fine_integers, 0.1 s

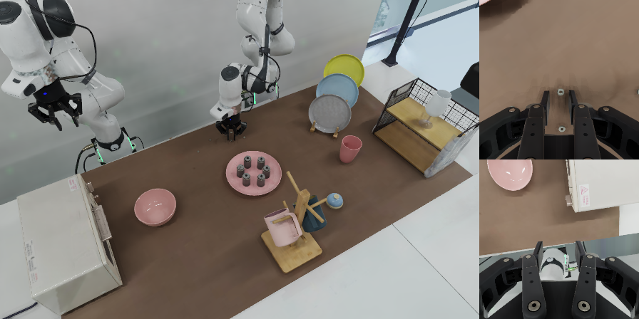R 318 -500 411, 0 0 -100, -16 -99 0, 44. L 275 62 17, 0 -1 -100, -53 -85 1, 25. Camera 1169 -395 1100, -55 31 -78, 49 87 0
31774,-50048,41053,-31294,2546,3,4433,27494,6207,1675,30114,-8648,48,2469

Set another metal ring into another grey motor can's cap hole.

31771,-50055,41053,-31292,2559,3,4403,27932,5754,1269,30168,-8556,6,2539
